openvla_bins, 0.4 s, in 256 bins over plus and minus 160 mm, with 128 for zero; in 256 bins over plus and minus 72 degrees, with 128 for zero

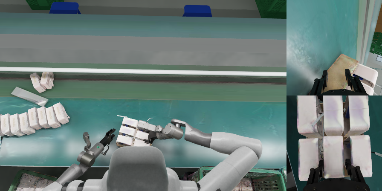R 19 240 1141, -50 25 83, 26 -86 43, 48. L -190 238 1224, 42 -39 82, 17 -85 -50, 40. Camera 1258, 2 -43 -90

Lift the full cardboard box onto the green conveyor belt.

141 113 103 127 124 151 141 128 128 128 128 128 128 140
